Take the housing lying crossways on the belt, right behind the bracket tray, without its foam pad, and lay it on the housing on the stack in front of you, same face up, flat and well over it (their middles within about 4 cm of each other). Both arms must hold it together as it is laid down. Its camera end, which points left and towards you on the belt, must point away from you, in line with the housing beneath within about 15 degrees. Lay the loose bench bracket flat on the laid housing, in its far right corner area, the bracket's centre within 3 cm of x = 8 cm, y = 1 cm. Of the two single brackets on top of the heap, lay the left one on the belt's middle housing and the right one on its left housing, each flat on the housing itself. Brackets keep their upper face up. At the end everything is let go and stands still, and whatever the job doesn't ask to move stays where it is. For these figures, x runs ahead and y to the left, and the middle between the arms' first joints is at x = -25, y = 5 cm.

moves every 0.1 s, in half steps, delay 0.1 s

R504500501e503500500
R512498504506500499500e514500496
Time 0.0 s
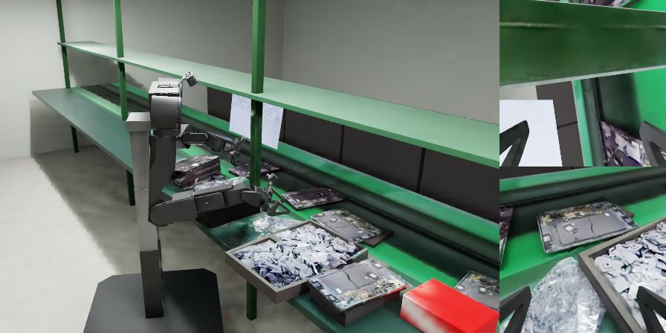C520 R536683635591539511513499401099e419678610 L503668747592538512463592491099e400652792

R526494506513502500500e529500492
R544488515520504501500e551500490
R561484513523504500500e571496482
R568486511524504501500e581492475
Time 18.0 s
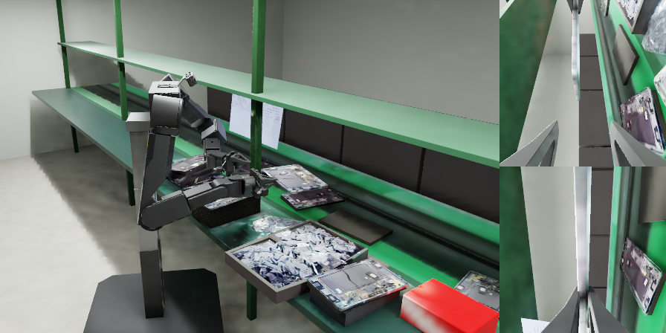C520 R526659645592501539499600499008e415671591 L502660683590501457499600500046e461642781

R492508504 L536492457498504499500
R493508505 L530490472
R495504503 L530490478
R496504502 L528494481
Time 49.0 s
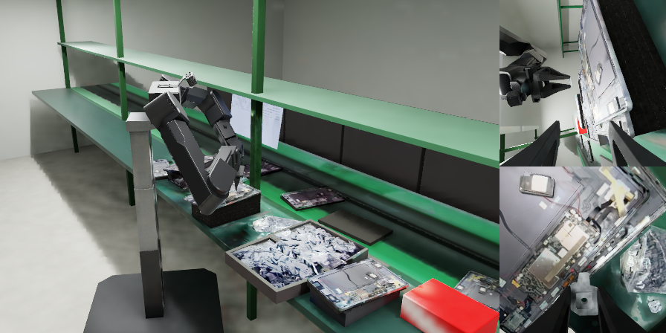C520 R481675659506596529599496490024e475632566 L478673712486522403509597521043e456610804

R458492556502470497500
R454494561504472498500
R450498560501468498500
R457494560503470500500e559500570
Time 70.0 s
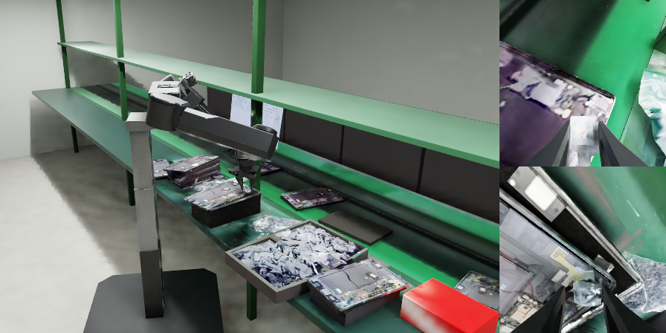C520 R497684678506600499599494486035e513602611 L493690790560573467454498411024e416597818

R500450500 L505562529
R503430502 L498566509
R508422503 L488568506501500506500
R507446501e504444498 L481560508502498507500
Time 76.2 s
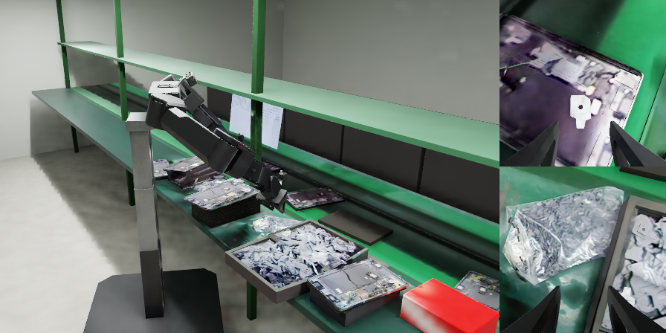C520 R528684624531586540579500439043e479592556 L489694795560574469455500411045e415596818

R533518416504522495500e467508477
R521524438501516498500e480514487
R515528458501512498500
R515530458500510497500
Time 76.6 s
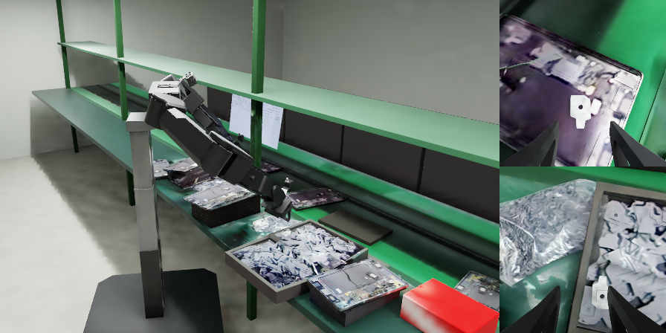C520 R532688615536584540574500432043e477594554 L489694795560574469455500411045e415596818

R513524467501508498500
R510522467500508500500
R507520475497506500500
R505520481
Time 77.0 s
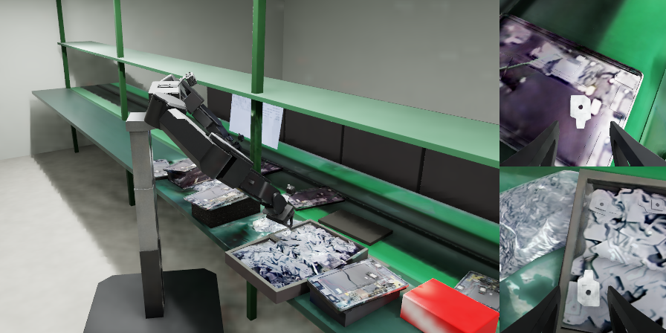C520 R534691610539584539571500430043e476596554 L489694795560574469455500411045e415596818

R502520488
R503522492
R502520494
R502514494
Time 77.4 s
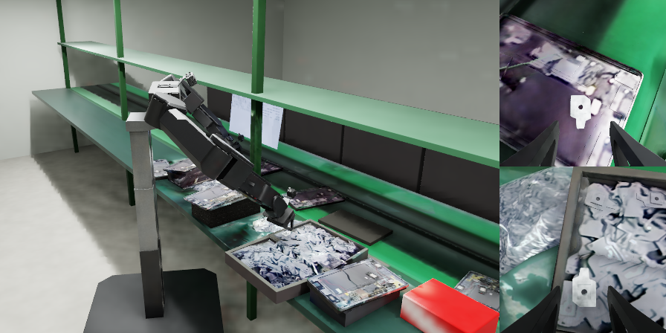C520 R534693610539584539571500429043e477597554 L489694795560574469455500411045e415596818

R501510493
R502508491
R502508491
R501504493
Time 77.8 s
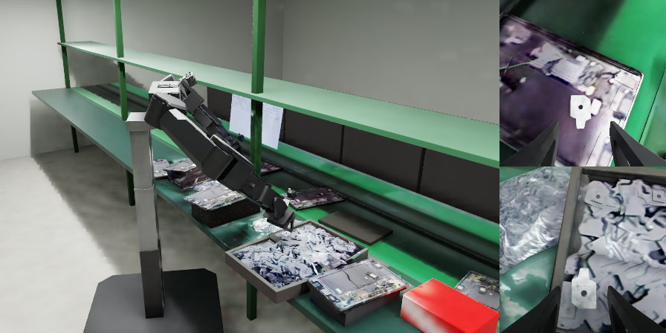C520 R534694609539584538571500429043e477597555 L489694795560574469455500411045e415596818

hold
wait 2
R499508502
R499514504
R497516510
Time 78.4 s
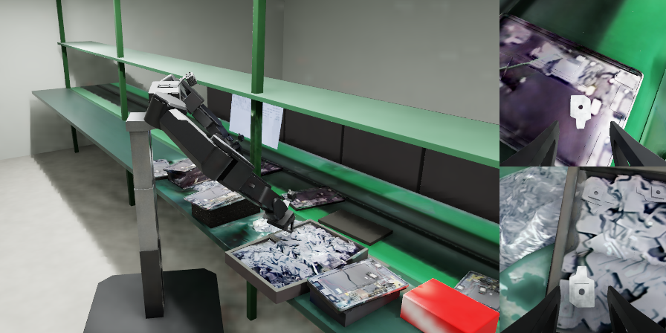C520 R534695609539584538570500429043e478598555 L489694795560574469455500411045e415596818

R498510509
R499510504
R501514498
R498516499
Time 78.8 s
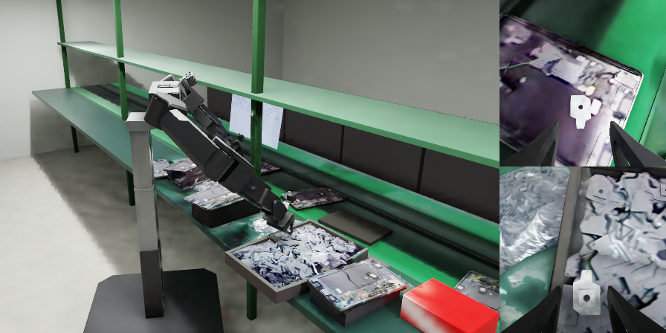C520 R534698610539584538570500429043e479599556 L489694795560574469455500411045e415596818

R498512499
R496510499
R496510499
R494510498
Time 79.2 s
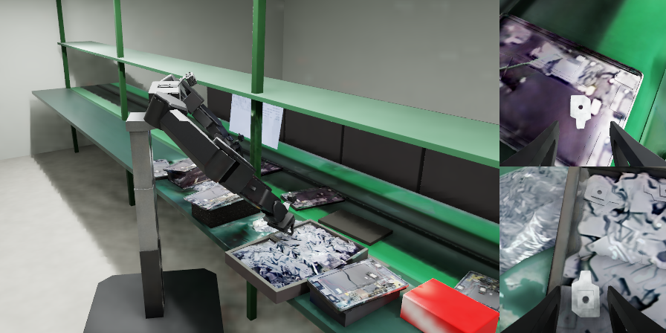C520 R535698611540583539570500429043e479600556 L489694795560574469455500411045e415596818

R496510499
R494510498
R494508498
R494508498
R494508498499498502495
R494508498499498502495
R495508496499498502492
R494508498499500502492
R494508498499500502492
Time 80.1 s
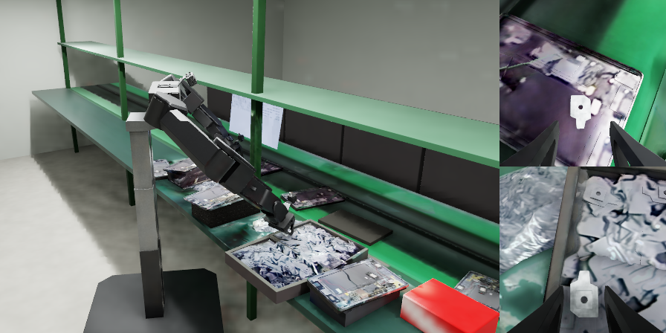C520 R536698610540583539570499429034e479600557 L489694795560574469455500411045e415596818

R490508500500498503492
R490508500500498503492
R490508500500498503492
R489508501499498504492
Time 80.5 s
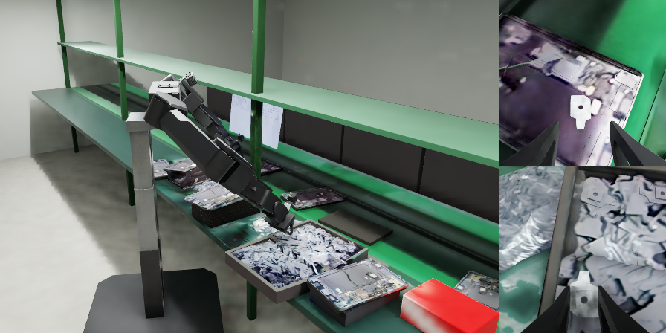C520 R536698610541583539570499429025e479600557 L489694795560574469455500411045e415596818

R489508501499498504492
R489508501499500504495
R489508501500500503506
R488496503
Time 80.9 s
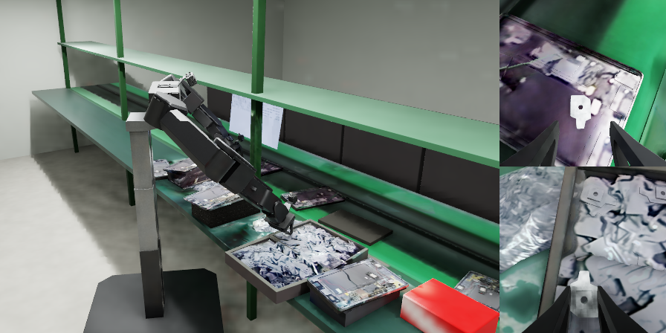C520 R536698610540583539570499429024e479600557 L489694795560574469455500411045e415596818

R488486503
R490468500
R490448500
R496432505
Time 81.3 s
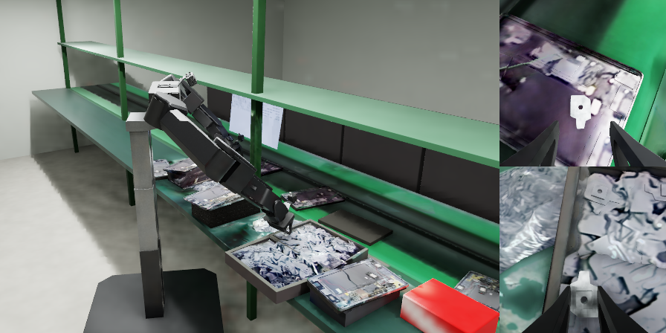C520 R534698611537585538571500430024e479599556 L489694795560574469455500411045e415596818

R509420495504502495500
R515440494502502494500
R511460499505502494500
R510472500504502495500
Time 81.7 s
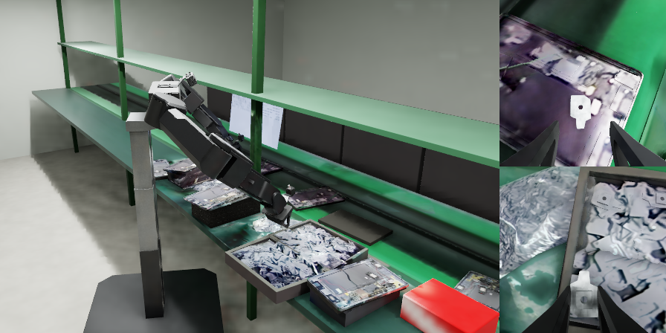C520 R533691611536585538572500430024e476595554 L489694795560574469455500411045e415596818

R510474497
R510474497504502495500
R510474497504502495500
R511478496
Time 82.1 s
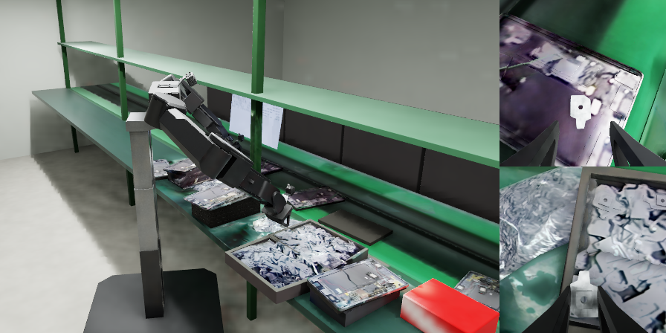C520 R533689611537585538572500430024e476595554 L489694795560574469455500411045e415596818

R507486498
R502494501
hold
hold
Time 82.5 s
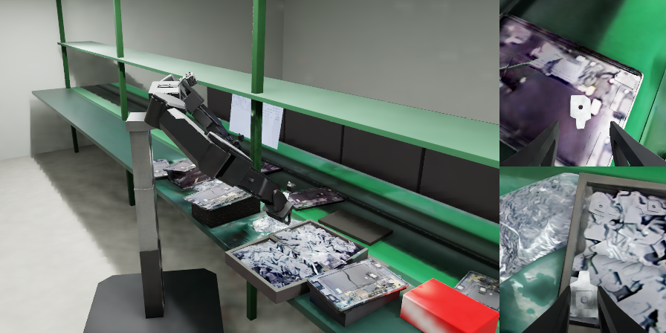C520 R533688611538584539571500430024e475594553 L489694795560574469455500411045e415596818

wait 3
R507496523
R514492547
R519488576
R519488599503494500500
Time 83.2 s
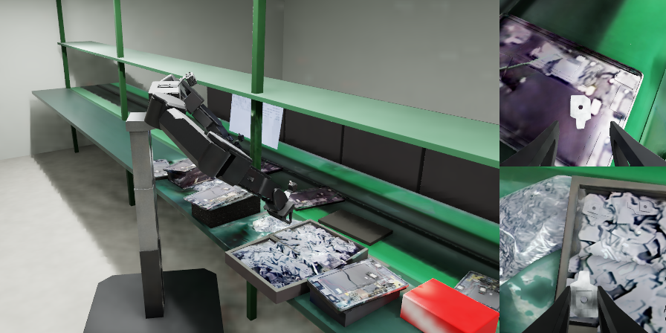C520 R536686613540585535568499427024e477594555 L489694795560574469455500411045e415596818

R516488612504492501500
R506494576504492501500
R509494566
R515496568
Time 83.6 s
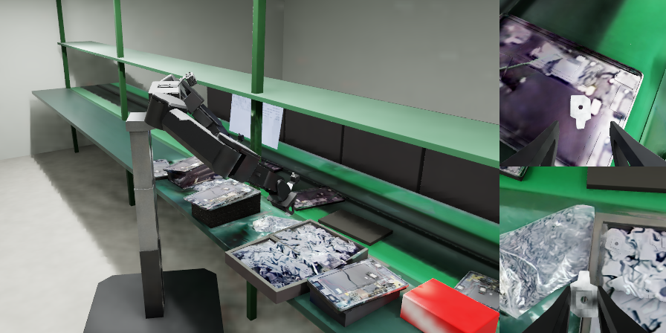C520 R539685625539584537569500427024e484597560 L489694795560574469455500411045e415596818

R520490597500496500500
R512490581503494500500
R507492575503494500500
R511496570
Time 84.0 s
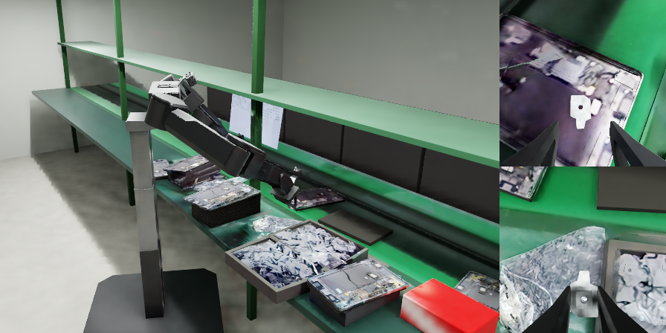C520 R542683637539584537569500427024e491599567 L489694795560574469455500411045e415596818

R516492586
R512490578503492500500
R515492568e527518540
R520496562e529520544
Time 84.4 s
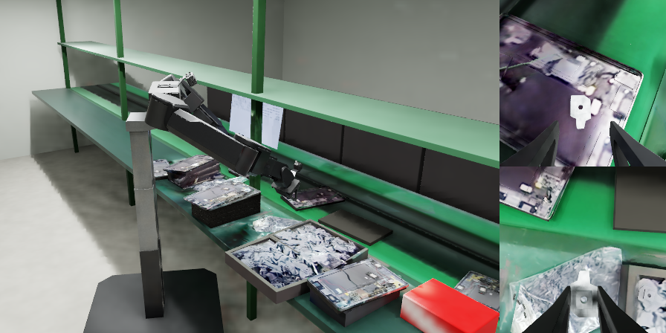C520 R544680650538584538570500429024e496600574 L489694795560574469455500411045e415596818

R526498577501502498500
R503508571
R501506570
R512506563
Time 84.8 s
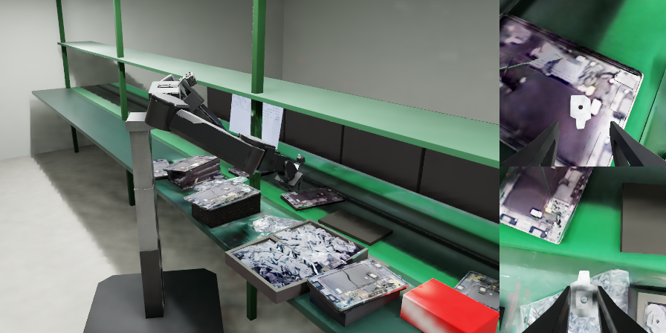C520 R548678661540583538570500428024e501602581 L489694795560574469455500411045e415596818

R520500577
R504502572
R508498567
R519496563499502502500
